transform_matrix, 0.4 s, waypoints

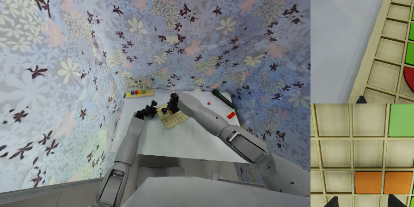R 574 -85 44, -1 0 -100, 88 48 -1, 40. L 614 50 19, 60 -59 -55, -71 -71 -1, 0. Base. Camera 162 61 824, 53 0 -85, -1 -100 0
right matrix: -0.481 0.877 -0.008 0.574 0.877 0.481 0.002 -0.085 0.006 -0.006 -1.000 0.044; gripper: 0.040
left matrix: 0.381 -0.707 0.596 0.614 -0.392 -0.707 -0.588 0.050 0.837 -0.009 -0.547 0.019; gripper: 0.000
base: 0.000 0.000 0.000

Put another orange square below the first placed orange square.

right matrix: -0.312 0.950 0.003 0.575 0.950 0.313 -0.004 -0.144 -0.004 0.002 -1.000 0.068; gripper: 0.049
left matrix: 0.404 -0.701 0.588 0.609 -0.404 -0.713 -0.573 0.053 0.821 -0.006 -0.571 0.009
